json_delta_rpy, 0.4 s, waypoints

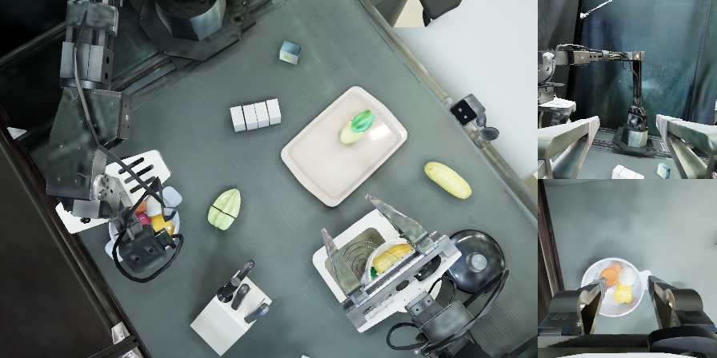R 269 -190 130, -3 -14 -99, -100 7 2, 49. L 49 38 270, 7 -97 25, -99 -4 15, 60. Camera 161 26 758, -12 -17 -98, -82 57 0

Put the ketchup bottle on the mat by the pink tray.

{"right": {"position": {"x": 28.8, "y": 7.0, "z": 7.8}, "rotation": {"roll": 2.1, "pitch": 0.4, "yaw": -2.1}}, "left": {"rotation": {"roll": -0.1, "pitch": 0.0, "yaw": 0.0}}}
